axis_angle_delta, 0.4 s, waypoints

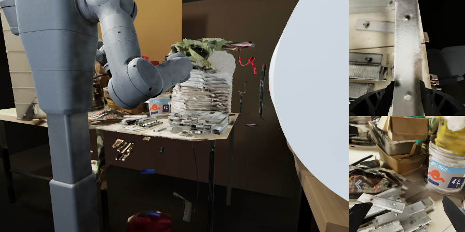R 373 -149 201, 61 71 -36, 78 -63 7, 82. L 310 -24 151, -5 -50 -87, -99 11 0, 29. Camera -545 -608 248, 92 36 -18, 36 -93 0

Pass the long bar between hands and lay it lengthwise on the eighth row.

right position: -6.2 4.7 -2.0; rotation: -0.50 0.30 0.81 35.0
left position: 0.0 0.0 0.0; gripper: 0.0
